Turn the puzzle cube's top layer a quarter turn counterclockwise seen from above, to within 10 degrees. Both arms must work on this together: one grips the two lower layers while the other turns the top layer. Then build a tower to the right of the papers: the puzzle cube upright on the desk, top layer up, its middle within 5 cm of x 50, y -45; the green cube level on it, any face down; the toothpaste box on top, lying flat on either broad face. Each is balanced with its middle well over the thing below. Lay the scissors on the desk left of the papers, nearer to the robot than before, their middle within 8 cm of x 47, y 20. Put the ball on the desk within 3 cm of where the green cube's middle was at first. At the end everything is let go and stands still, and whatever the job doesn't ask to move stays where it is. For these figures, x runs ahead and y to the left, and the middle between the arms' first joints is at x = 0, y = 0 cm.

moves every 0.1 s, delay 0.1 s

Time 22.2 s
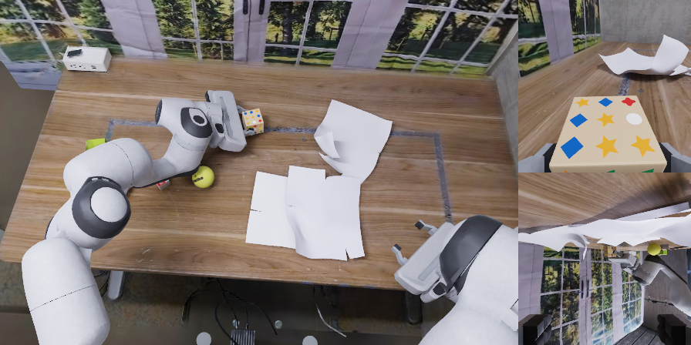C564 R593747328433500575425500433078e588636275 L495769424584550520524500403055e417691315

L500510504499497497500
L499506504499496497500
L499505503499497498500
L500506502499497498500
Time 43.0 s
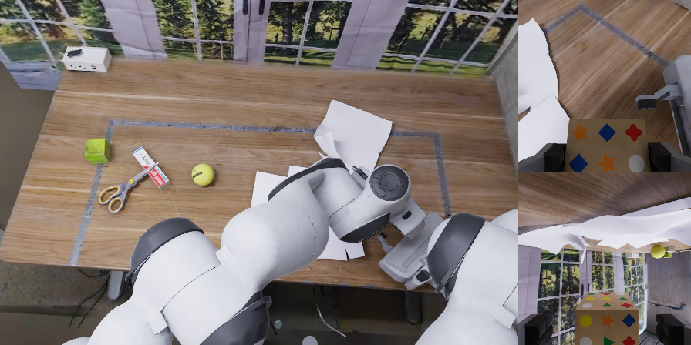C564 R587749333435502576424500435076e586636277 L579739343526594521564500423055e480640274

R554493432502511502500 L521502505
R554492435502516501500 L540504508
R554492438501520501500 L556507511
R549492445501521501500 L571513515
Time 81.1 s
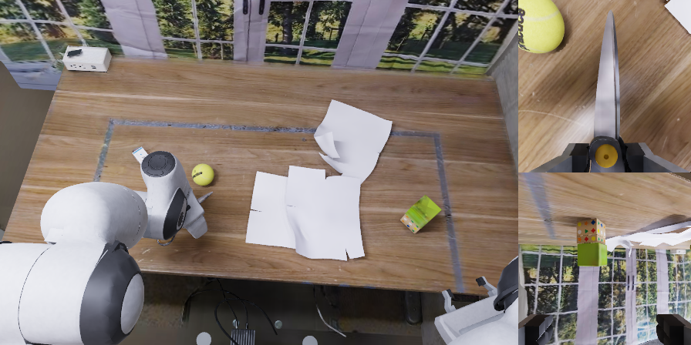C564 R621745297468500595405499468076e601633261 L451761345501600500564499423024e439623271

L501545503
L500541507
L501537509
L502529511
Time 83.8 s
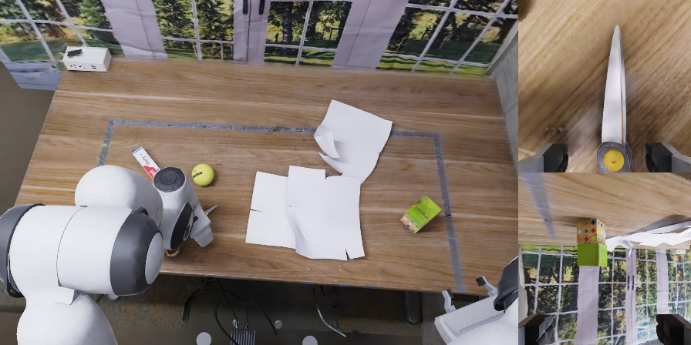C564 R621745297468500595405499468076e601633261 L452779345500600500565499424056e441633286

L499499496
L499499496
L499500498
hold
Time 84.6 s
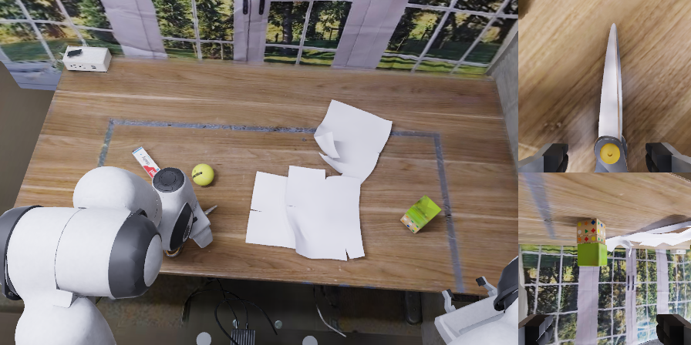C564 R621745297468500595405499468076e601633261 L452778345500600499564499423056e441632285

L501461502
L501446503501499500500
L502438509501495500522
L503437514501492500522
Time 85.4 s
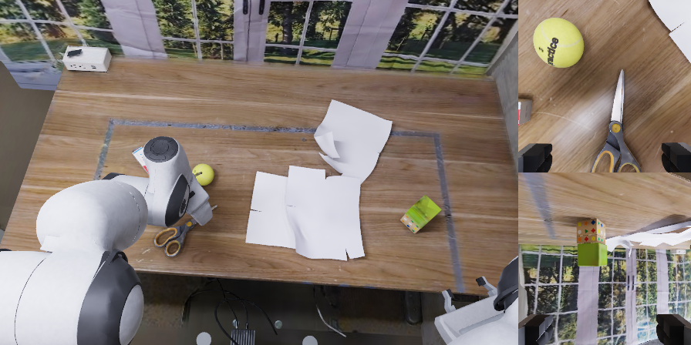C564 R621745297468500595405499468076e601633261 L453752352501600500573499431078e440622268

L518511569499470501500
L518523569499471501500
L513532557498477501500
L509536546498482501500
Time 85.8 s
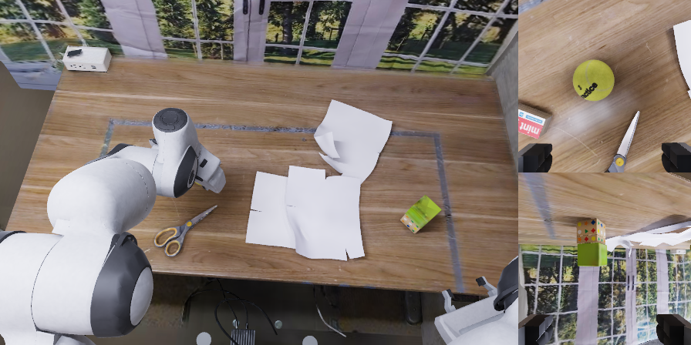C564 R621745297468500595405499468076e601633261 L457749367501600501588499453078e441626275

L505533532499488501500
L503529522499492501500
L502520515500494502500
L502514512501495502500
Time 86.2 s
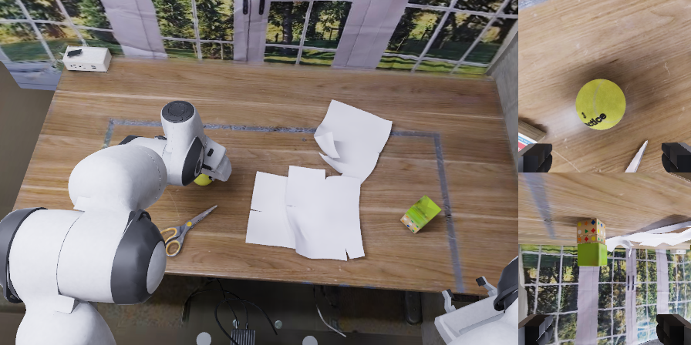C564 R621745297468500595405499468076e601633261 L459756374502600499592498462078e443631284

L502510511501496502500
L502509511501497502500
L502509511501497502500
L501510510501497502500
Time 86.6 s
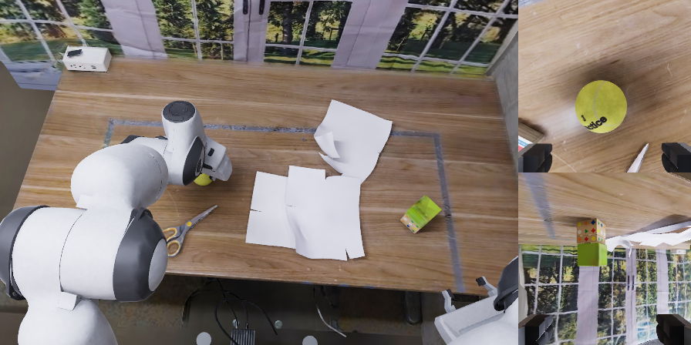C564 R621745297468500595405499468076e601633261 L459756375502600499593498463078e443632285

L502510509501497502500
L501509507
L500506505
L499502503
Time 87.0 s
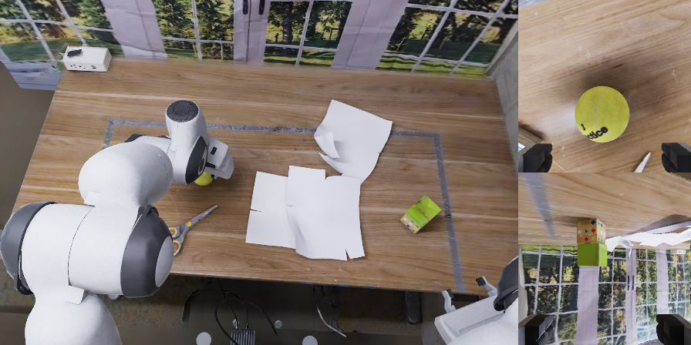C564 R621745297468500595405499468076e601633261 L460759377500600499594499466078e445634287

L498499501
L498497499
L499497499
L499497498
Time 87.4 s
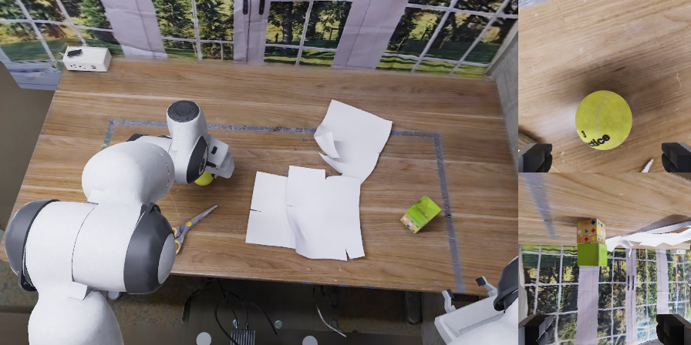C564 R621745297468500595405499468076e601633261 L460760378500600499594500466078e445635288

L499497498
L499497498
L499497498
L499497498
L499497498
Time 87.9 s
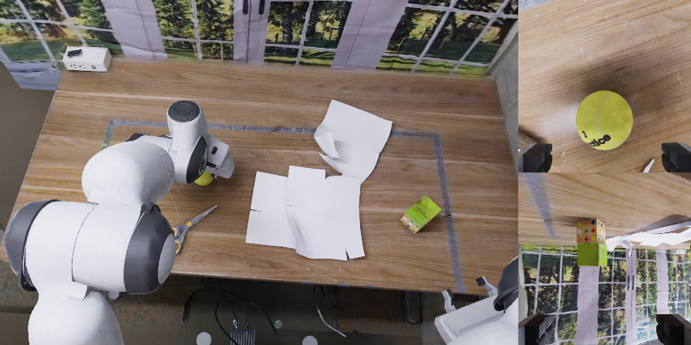C564 R621745297468500595405499468076e601633261 L460760378500600500594500466078e445635288

L500506502
L500516506
L500524508
L501532510
L501535510
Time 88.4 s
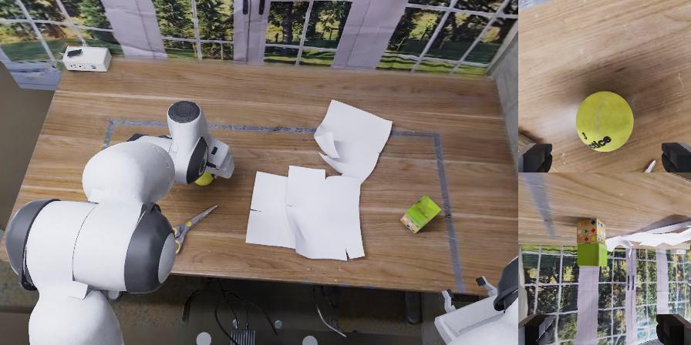C564 R621745297468500595405499468076e601633261 L460761378500600500594500466078e445635289

L501535511
L501530510
L501525509
L501520507
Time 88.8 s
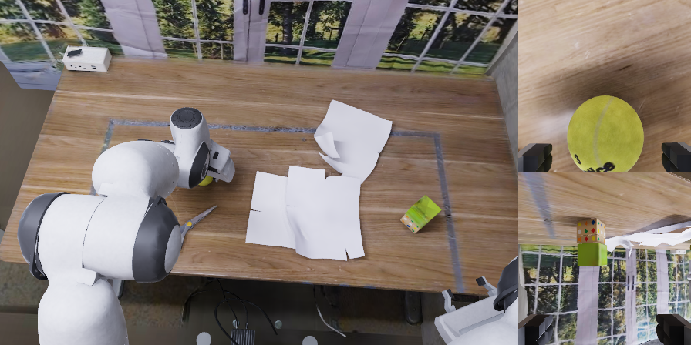C564 R621745297468500595405499468076e601633261 L460768379499600500594500466078e446639293

L501517506
L501513506
L501511506
L501509506
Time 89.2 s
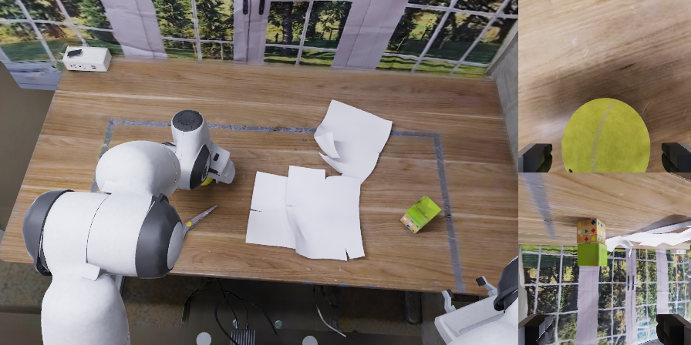C564 R621745297468500595405499468076e601633261 L460771379499600500594500466078e446641294

L501509506
L501509506500500499495
L501509505500500499495
L501508504500500499493
L501505502500500499493
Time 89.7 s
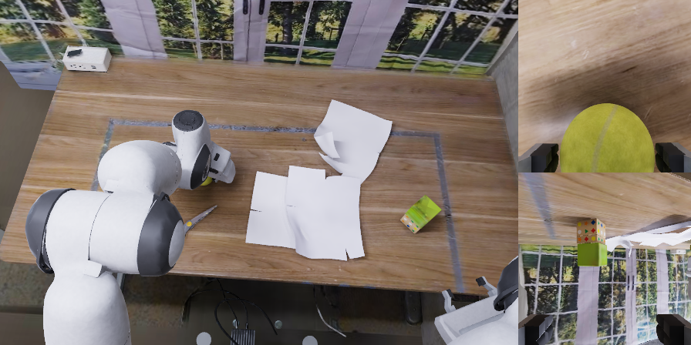C564 R621745297468500595405499468076e601633261 L460772380499600500594500466070e446642295

L501501501500500499495
L501498500500500499493
L501498499500500499495
L501498499500500500495
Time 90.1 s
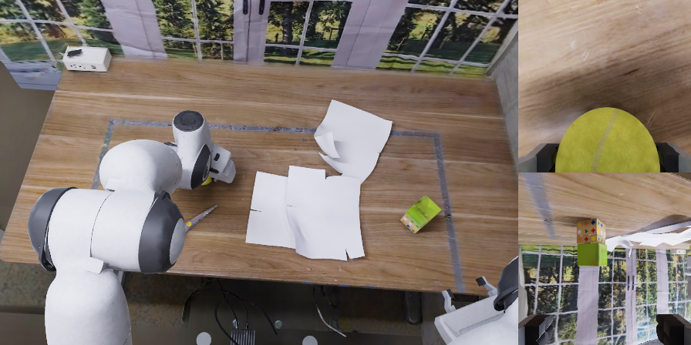C564 R621745297468500595405499468076e601633261 L460773381500600500594500466063e446643296

L501498499500500500506
L501498499
L501498499
L501498499
L500498499
L500498499
L500498499
L500498499
L500498499
L500498499
L500498499
L500498499
L500498499
L499487499
L498476499
L490465500499498500500
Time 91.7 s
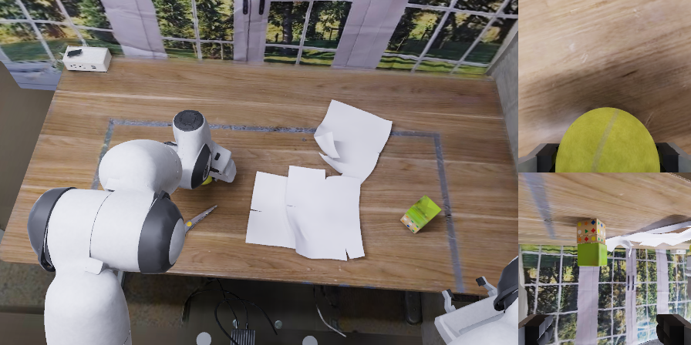C564 R621745297468500595405499468076e601633261 L460773381500600500594500466063e446643296

L481457499498497500500
L463464502498494500500
L449474504499491500500
L430488507499488499500
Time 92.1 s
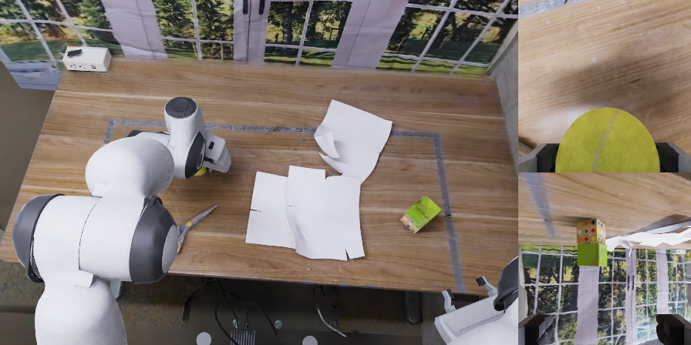C564 R621745297468500595405499468076e601633261 L455761383499600501595501469063e444638292

L418499510498486499500
L411505512498486499500
L409507516498486499500
L411509521498485499500
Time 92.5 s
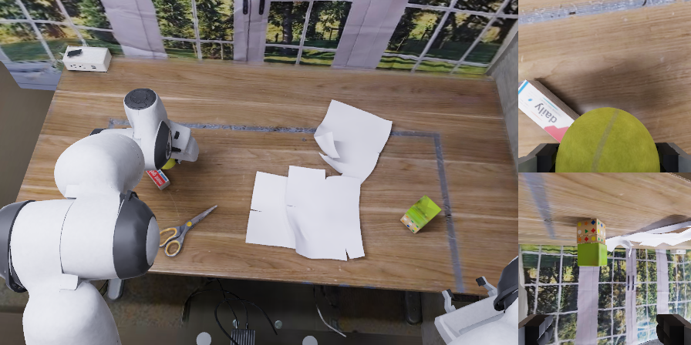C564 R621745297468500595405499468076e601633261 L432757386499600501599501485063e437637291

L413511523498485498500
L414513525498485498500
L413514526498486499500
L419517525498487499500
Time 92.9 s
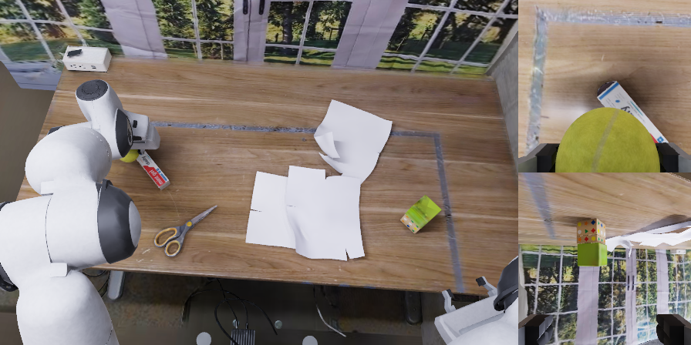C564 R621745297468500595405499468076e601633261 L405757391499600501600501502063e429641295

L426520523498489499500
L445529519498492498500
L459537516499494498500
L476540512499497499500
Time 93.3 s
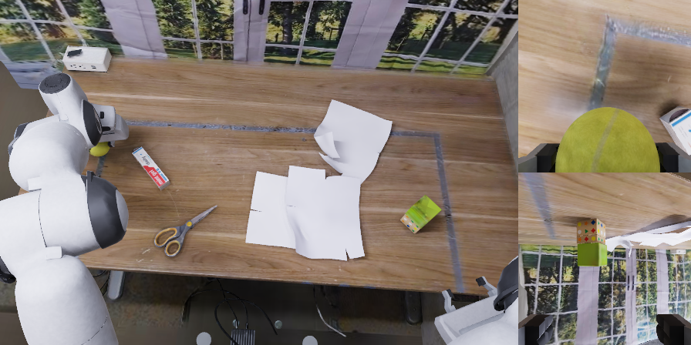C564 R621745297468500595405499468076e601633261 L384759397499600501599501515063e422648300

L486540509
L492533507
L493527506
L494521506
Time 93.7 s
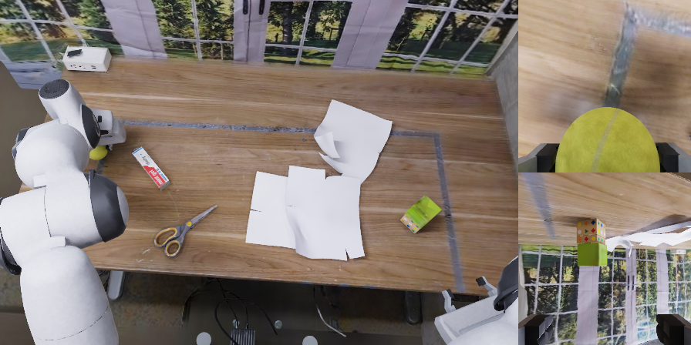C564 R621745297468500595405499468076e601633261 L381768398499600499599501517063e420655304

L494517505
L494514504
L494512504
L495511504
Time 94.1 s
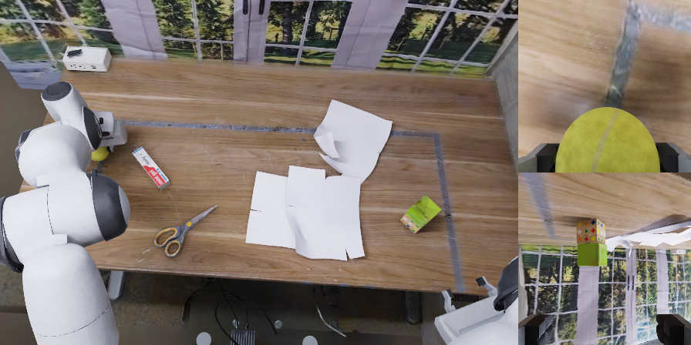C564 R621745297468500595405499468076e601633261 L381770398499600499599501517063e420657305

L494511503
L495511503
L495511503
L495510503
L495508502
L497504502
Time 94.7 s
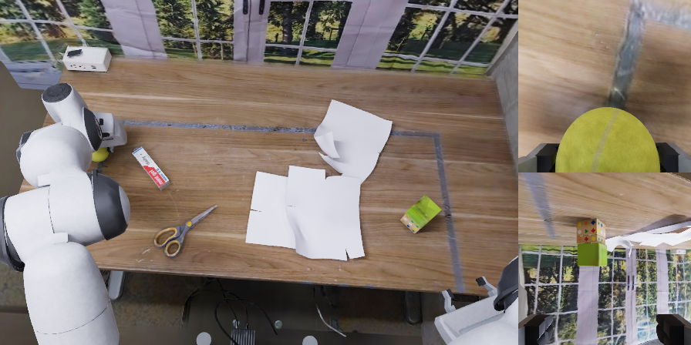C564 R621745297468500595405499468076e601633261 L380772399499600500599501517063e419658306

hold
L501498501
L502499500
L502499499
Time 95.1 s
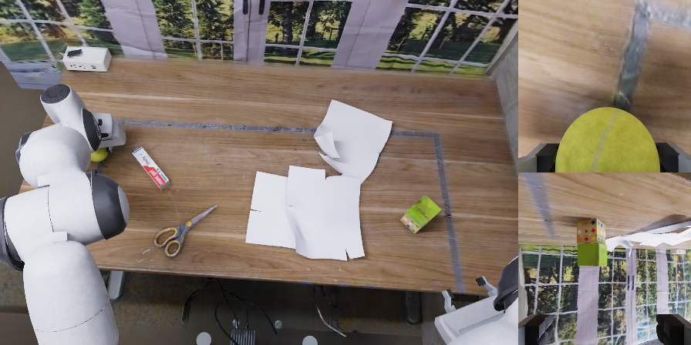C564 R621745297468500595405499468076e601633261 L379773400500600500599500517063e419660306

L501498499
L501498499
L500498498
L500498498
L500498498
L500498498
L500498498499500500515
L501498499499500500515
